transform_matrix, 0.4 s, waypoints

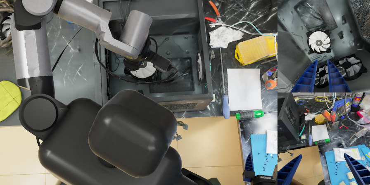R 243 -404 233, 75 33 -57, 39 -92 -1, 102. L 332 118 213, 9 -2 -100, -99 -9 -9, 24. Camera -12 -81 1459, 19 11 -98, 50 -86 0
right matrix: 0.528 0.393 0.753 0.243 0.215 -0.920 0.329 -0.404 0.821 -0.012 -0.570 0.233; gripper: 0.102
left matrix: 0.089 -0.992 0.090 0.332 -0.996 -0.092 -0.021 0.118 0.029 -0.088 -0.996 0.213; gripper: 0.024

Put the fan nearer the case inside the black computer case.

done
